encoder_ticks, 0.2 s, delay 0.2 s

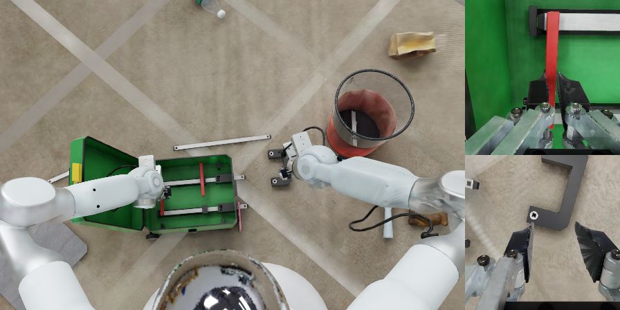R joints 5 39 -76 93 110 -28 33, 440 -220 130, 23 10 -97, 24 -97 -5, 37. L joints -11 -59 99 -78 -138 13 -33, 418 195 39, 9 0 -100, -2 -100 0, 9. Camera 99 -10 1425, 30 -3 -95, -10 -99 0
2100,2491,1185,3112,3304,1725,2426,37,1919,1380,3178,1165,478,2199,1670,9

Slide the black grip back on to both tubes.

2160,2544,1176,3035,3518,1700,2542,37,1921,1379,3178,1166,478,2199,1672,0
